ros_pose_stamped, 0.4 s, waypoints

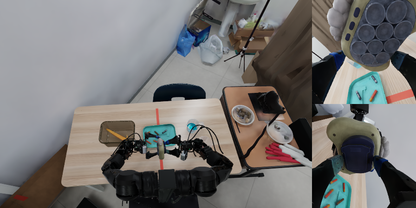R 228 -25 216, -4 100 4, 49 -1 87, 52. L 253 7 192, -3 -100 6, -81 -1 -58, 81. Camera -109 45 1244, 53 -2 -85, -4 -100 0
right_pose: {position: {x: 0.2278, y: -0.0248, z: 0.2163}, orientation: {x: -0.162, y: -0.674, z: -0.693, w: 0.199}}
right_gripper: {position: 0.0520}
left_pose: {position: {x: 0.2526, y: 0.0068, z: 0.1919}, orientation: {x: 0.304, y: -0.616, z: 0.642, w: 0.341}}
left_gripper: {position: 0.0807}

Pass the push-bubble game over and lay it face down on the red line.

right_pose: {position: {x: 0.2278, y: -0.0253, z: 0.2158}, orientation: {x: -0.162, y: -0.674, z: -0.693, w: 0.199}}
right_gripper: {position: 0.0114}
left_pose: {position: {x: 0.2525, y: 0.0061, z: 0.1915}, orientation: {x: 0.304, y: -0.616, z: 0.642, w: 0.341}}
left_gripper: {position: 0.0932}
